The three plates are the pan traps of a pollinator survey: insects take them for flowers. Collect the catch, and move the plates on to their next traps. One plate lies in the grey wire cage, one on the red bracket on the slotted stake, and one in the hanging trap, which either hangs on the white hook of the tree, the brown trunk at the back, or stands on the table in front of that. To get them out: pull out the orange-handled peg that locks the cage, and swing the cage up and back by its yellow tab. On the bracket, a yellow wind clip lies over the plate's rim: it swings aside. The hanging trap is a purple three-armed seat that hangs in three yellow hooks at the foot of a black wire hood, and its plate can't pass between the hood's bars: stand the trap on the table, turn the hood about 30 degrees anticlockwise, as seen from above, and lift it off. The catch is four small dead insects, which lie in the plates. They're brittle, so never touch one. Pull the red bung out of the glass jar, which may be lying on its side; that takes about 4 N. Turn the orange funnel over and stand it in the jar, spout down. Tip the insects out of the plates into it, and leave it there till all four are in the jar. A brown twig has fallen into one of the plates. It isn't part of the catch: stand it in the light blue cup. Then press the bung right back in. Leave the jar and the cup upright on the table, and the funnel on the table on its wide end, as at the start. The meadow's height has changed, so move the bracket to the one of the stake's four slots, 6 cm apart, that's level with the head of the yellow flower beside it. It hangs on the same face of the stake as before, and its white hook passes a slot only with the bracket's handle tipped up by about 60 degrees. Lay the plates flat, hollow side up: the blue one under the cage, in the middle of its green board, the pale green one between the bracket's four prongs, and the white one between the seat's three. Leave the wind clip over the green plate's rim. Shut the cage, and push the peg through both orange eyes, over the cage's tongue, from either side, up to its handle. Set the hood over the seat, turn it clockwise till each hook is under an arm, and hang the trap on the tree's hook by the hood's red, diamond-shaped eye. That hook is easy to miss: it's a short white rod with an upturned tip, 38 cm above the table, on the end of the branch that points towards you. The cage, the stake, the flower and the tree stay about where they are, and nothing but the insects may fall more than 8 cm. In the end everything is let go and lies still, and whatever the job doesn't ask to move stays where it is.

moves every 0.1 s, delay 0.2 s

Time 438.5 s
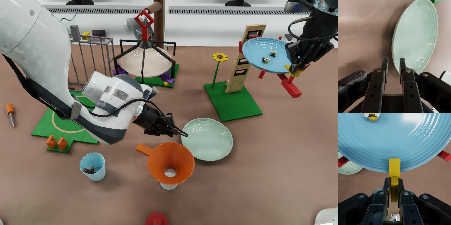C549 R601597379500600500598500518010e623517261 L515664368570571502571430501017e412534325

R501500500500547500490
R501500500500553500490
R501500500499558500490
R501500500499560500490
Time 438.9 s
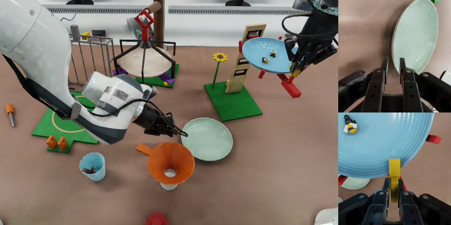C549 R601597379500600501597500475010e620518260 L515664368570571502571430501017e412534325

R500500500499555500490
R500500500499550500490
R500500500499542500490
R499500500499535500490e482506503
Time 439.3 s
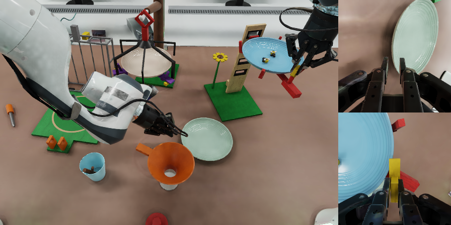C549 R601597379500600501565501424010e613521259 L515664368570571502571430501017e412534325

R499499501498526500490e487504504
R499500501498519500490
R499500501498511500490
R499500501498506500490
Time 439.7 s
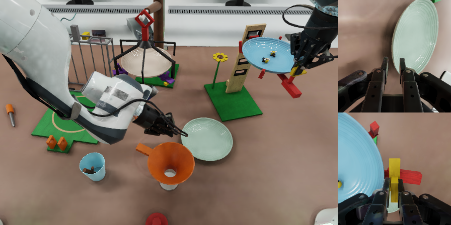C549 R602597379500600502535502406010e609523258 L515664368570571502571430501017e412534325

R499499501498502500490
hold
hold
hold
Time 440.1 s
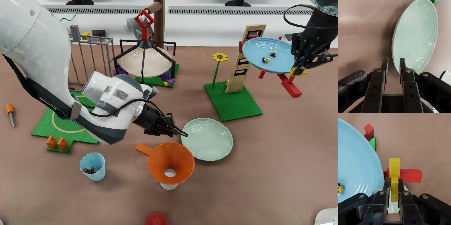C549 R602597379500600502528502404010e608523258 L515664368570571502571430501017e412534325

hold
hold
hold
hold
R499500501499499501520
